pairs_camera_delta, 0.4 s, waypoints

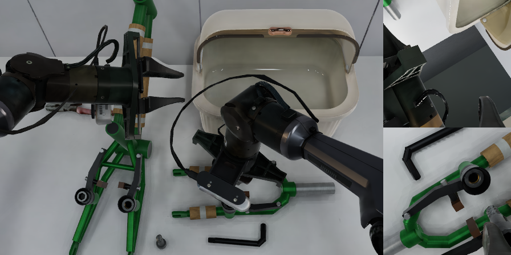R 76 87 775, -1 49 87, -87 -44 24, 19. L -28 -64 688, 89 1 46, -2 -100 5, 33. Camera 852, -5 -54 -84

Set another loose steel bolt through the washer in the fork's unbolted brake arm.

R: position x=+0 y=+13 z=+4 rotation rx=-2.2 ry=+0.8 rz=-1.6 grip=-19 | L: position x=+0 y=+0 z=+0 grip=+1
